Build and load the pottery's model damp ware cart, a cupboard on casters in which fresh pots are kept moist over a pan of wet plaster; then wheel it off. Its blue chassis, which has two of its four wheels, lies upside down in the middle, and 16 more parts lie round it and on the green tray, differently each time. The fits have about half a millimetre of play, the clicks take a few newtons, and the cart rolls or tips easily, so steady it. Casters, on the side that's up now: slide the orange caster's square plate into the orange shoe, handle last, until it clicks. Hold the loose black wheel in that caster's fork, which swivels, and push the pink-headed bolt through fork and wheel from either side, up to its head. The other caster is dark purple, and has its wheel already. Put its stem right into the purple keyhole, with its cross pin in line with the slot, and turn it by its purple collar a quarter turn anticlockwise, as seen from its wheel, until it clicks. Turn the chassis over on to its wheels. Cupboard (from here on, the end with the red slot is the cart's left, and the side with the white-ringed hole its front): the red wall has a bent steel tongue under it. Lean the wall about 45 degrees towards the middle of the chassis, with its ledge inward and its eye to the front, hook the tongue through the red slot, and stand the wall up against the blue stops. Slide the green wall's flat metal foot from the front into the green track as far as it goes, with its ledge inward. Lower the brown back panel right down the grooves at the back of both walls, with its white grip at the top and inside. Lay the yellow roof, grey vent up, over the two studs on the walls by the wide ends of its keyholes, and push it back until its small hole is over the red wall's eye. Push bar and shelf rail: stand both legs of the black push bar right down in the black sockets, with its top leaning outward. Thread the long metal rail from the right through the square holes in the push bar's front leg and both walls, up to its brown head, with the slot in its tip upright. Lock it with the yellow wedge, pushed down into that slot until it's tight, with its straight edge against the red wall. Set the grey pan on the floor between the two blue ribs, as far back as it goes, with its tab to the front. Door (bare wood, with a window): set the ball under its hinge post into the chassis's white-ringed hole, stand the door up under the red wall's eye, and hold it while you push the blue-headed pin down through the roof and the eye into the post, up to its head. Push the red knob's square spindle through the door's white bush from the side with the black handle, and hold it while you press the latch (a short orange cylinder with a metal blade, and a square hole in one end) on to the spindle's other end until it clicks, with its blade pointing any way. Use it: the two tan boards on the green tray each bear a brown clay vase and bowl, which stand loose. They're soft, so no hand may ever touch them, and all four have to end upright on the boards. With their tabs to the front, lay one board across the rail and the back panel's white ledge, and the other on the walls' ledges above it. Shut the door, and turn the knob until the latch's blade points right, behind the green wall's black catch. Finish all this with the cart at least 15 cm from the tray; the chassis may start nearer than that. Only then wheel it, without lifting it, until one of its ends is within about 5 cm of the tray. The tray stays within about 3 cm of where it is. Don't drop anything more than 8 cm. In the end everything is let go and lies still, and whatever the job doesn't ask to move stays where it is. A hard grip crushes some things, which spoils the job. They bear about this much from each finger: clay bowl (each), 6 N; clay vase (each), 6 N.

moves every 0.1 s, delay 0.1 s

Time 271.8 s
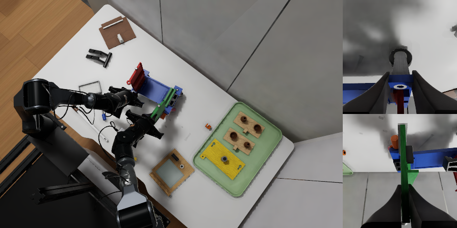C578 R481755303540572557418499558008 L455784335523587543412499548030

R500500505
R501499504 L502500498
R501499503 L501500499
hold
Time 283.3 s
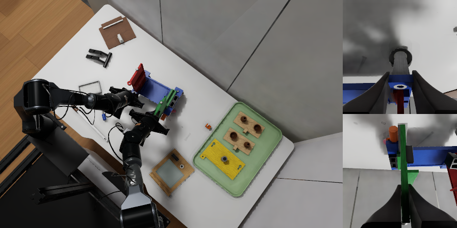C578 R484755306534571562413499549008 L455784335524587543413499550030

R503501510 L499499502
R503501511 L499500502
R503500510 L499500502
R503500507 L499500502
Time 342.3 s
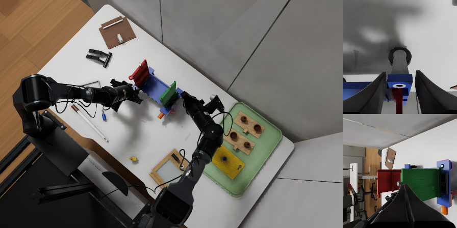C578 R511735320462553576547582466000 L456784341531585542420500561040

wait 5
L498493497
L496486493
L492476487
L487469482501499500500
L480464474502498500500
L473461470502497501500
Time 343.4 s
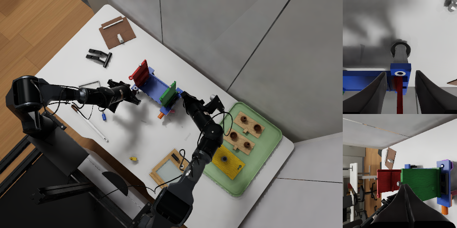C578 R511735320462553576547582466000 L454776338532585542420501560040

L465460466502496501500
L459460464502495501500
L457467469501495501500
L458474475500494501500
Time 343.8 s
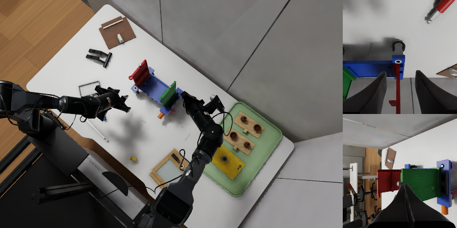C578 R511735320462553576547582466000 L445763327532583545419499558040

L459479480500494501500
L458481489500490501488
L456483498500486501488
L461486503500485501493
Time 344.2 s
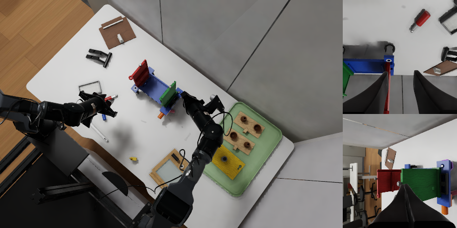C578 R511735320462553576547582466000 L432755321528583548415499552032

L466490513501482501500
L472492522502479501500
L477494532503476500500
L480495538504475500500
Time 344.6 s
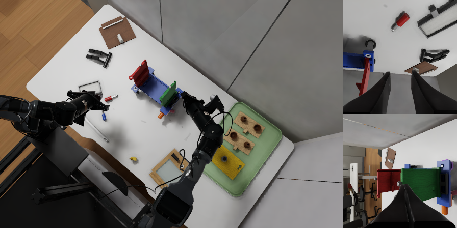C578 R511735320462553576547582466000 L423752326518582554406498535029

L486495542505475499500
L489496544506476500500
L494497532505483500500
L495498532504484500500
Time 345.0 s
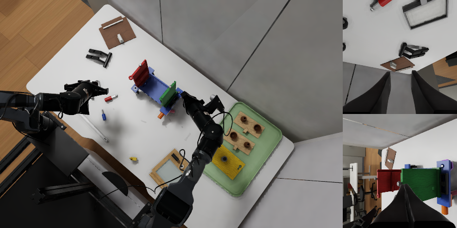C578 R511735320462553576547582466000 L418752337505580560401497511029

L495498536505483500500
L495498532504485500500
L498498535504485500500
L500499539505484500500
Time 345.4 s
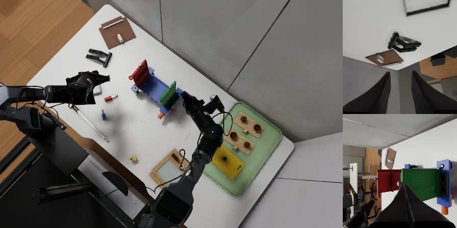C578 R511735320462553576547582466000 L417753348494578563400498493029

L501500539505485500500
L504501540505486501500
L508503541504487501500
L510504542504487501500
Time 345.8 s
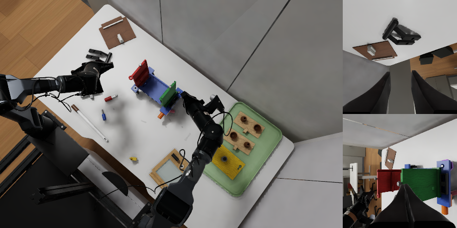C578 R511735320462553576547582466000 L418754361483575564403498476029

L514506541503489500500
L516508539503490500500
L519509537503492500500
L521512534503493501500
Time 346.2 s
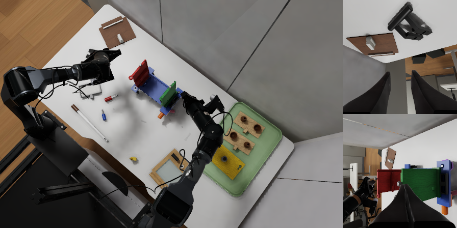C578 R511735320462553576547582466000 L424758374476574563406499465029

L522514532502495501500
L523515531502496501500
L521517530502496501500
L519519530502496501500
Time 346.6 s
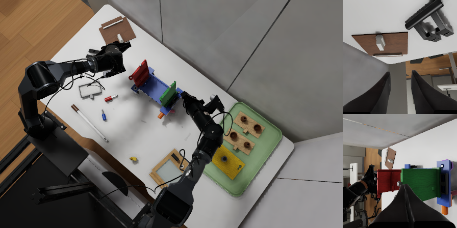C578 R511735320462553576547582466000 L432765385473573563408500460029

L517519528501497501500
L513519526501497501500
L510517523
L507515519
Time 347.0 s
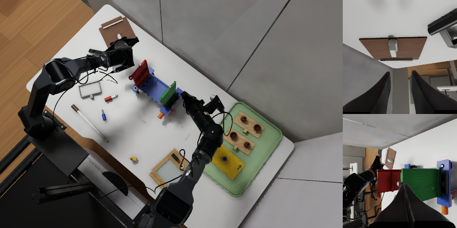C578 R511735320462553576547582466000 L438773394471572563410501457029

L504509513
L502507511501499501500
L500505510
L500505510
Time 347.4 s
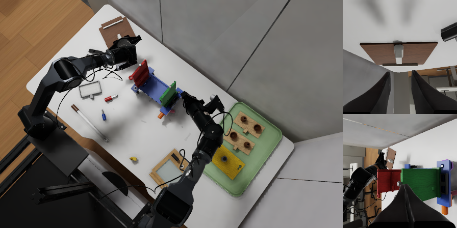C578 R511735320462553576547582466000 L439779398470572562410500456029

L501503509
L501502509501499501500
L501502508
L499502508
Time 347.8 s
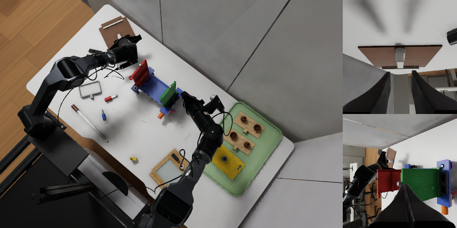C578 R511735320462553576547582466000 L439781400469572562411500455029

L497501507
L498499506
L500497504
L502495503
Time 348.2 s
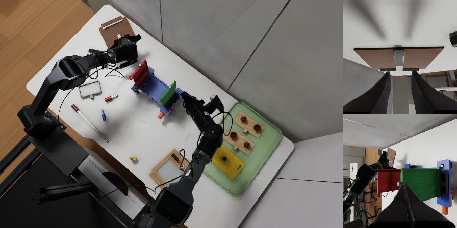C578 R511735320462553576547582466000 L438783402467572561411499454029

L503495503
L503495502
L503495502
L502495502
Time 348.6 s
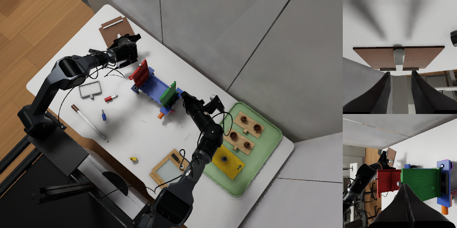C578 R511735320462553576547582466000 L438783402467572562411499454029

L503496502
L503496502
L502495502
L502495502
L502495502
L502495502
L502495502
L502495502
L502496501
L501497501
L501497500
L501498500
L501498500
L501498500
L501498500
L501498500
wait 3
L497505505501501500500
L495510509
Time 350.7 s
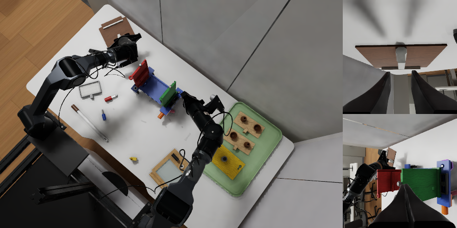C578 R511735320462553576546582466000 L438782403468571562411499455029

L495511509
L493514508
L493515507
L494514507
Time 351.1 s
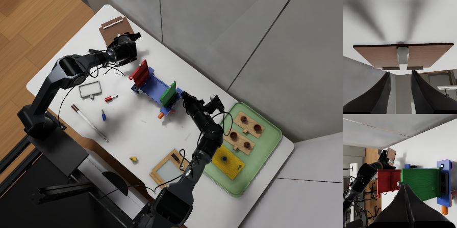C578 R511735320462553576546582466000 L437784406469571564410500456029

L495513507
L497509505
L498508505
L498507506
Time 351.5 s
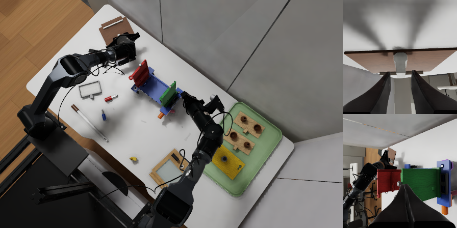C578 R511735320462553576546582466000 L435788407468571563410498456029

L497508507
L498507505
L499505503500500499471
L499503502500500499471
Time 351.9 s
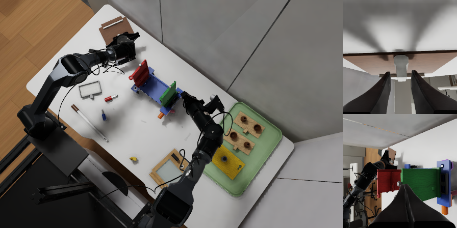C578 R511735320462553576546582466000 L435789409469571563410499457029

L500503502500500499485
L500503501500500499489
L500503501500500499489
L500503501500500499489
L500503501
L500503501
L500502500
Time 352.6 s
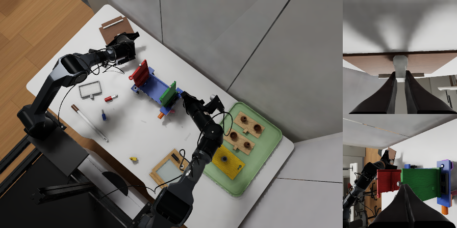C578 R511735320462553576546582466000 L435789409469571563410499457012

L500502500
L500502500
L500502499
L500502499
L500502499
L499502499
L499502500
L500502500
L500502499
L500502499
L500502499
L499502500
L499502499
L500502499
L500502499
L499502499
L499502500
L500502500
L500502499
L500502499
L500502499
L499502500
L498492498
L498483495
L494466491
L490450488
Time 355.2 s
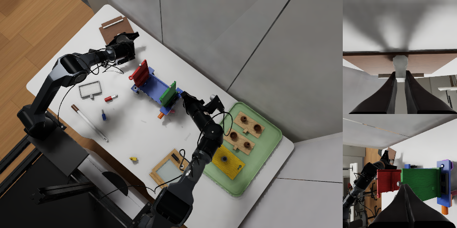C578 R511735320462553576546582466000 L435789409469571563410499457012

L487437482501499499490
L485432477
L496434475504497494490
L508437475507495488490
